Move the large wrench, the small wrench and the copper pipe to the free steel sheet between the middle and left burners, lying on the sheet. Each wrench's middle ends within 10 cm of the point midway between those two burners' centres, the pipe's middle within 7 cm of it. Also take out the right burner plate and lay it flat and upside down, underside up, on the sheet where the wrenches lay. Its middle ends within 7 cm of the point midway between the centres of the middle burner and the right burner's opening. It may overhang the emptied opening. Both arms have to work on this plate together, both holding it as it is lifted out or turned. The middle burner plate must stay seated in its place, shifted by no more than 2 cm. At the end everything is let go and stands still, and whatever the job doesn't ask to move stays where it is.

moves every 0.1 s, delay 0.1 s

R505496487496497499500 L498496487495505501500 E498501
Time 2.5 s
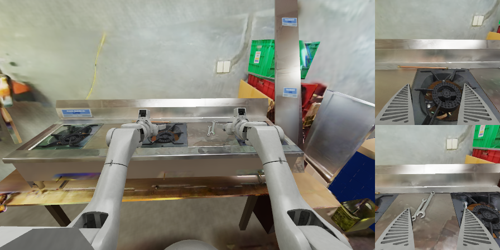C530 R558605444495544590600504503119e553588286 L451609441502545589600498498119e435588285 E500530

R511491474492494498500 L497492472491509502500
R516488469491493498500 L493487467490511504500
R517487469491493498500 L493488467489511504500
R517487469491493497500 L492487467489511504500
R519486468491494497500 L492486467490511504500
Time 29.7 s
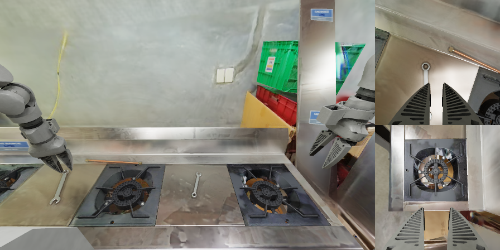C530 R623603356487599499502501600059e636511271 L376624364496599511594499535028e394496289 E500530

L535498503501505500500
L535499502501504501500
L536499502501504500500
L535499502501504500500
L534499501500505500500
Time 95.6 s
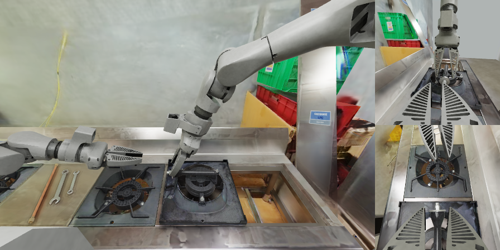C530 R487606353460592497501504600054e592498318 L459600355593532516517499402022e384529272 E500530

R523470502e521489486
R526473503e523492486
R526473502
R516483502
R508494502
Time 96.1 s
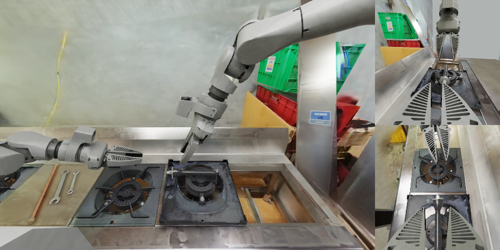C530 R496593354460592497501503600054e600494313 L459600355593532516517499402022e384529272 E500530

R505501500
R505502500
R503501500
hold
hold
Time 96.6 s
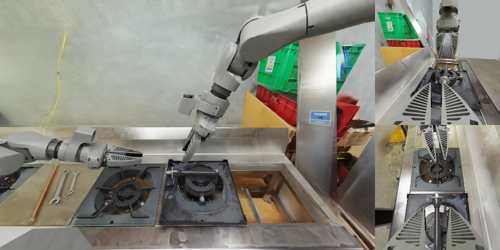C530 R498594354460592498501503600054e600493312 L459600355593532516517499402022e384529272 E500530

hold
hold
hold
hold
hold
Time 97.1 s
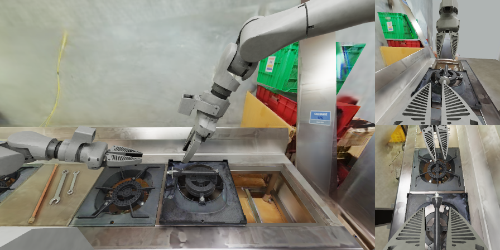C530 R498594354460592498501503600054e601493312 L459600355593532516517499402022e384529272 E500530

hold
hold
hold
hold
hold
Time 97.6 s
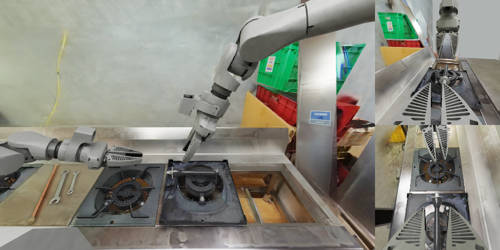C530 R498594354461592498501503600054e601493312 L459600355593532516517499402022e384529272 E500530

hold
hold
hold
hold
hold
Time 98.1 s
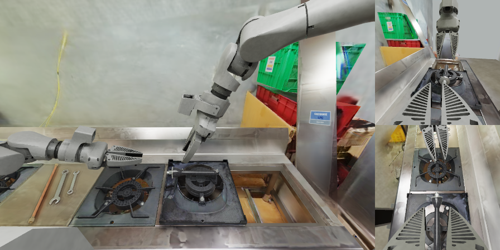C530 R498594354461592498501503600054e601493312 L459600355593532516517499402022e384529272 E500530

done
